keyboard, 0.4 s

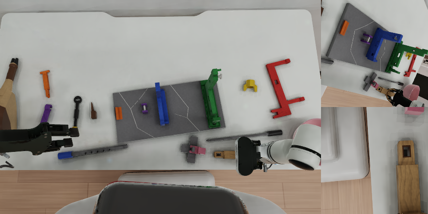R 284 846 23, -2 100 0, 2 0 100, 26. L -209 533 51, 76 64 12, 54 -72 44, 37. Camera 861, -2 98 22, 100 2 0

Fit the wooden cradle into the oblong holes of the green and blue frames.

R> a23 r58 w16 q1 j1 x26 L> x1
